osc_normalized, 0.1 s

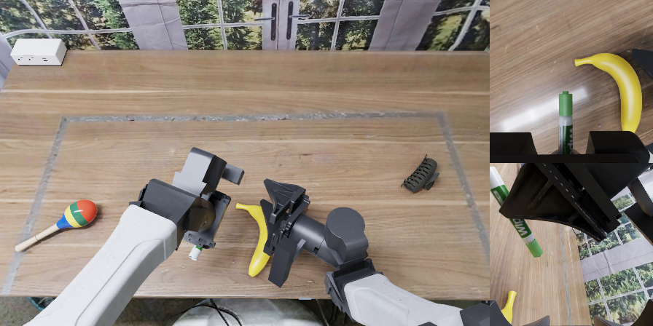R 450 -58 125, 59 79 -14, 39 -12 91, 52. L 370 75 98, 31 -13 -94, -44 -90 -2, 14. Camera 151 -4 765, 50 -1 -87, -4 -100 -1

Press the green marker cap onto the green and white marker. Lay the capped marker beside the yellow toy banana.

[0.094, -0.135, -0.045, 0.074, 0.158, -0.183, -0.69, 0.031, -0.025, -0.075, -0.018, -0.029, 0.149, 1.00]
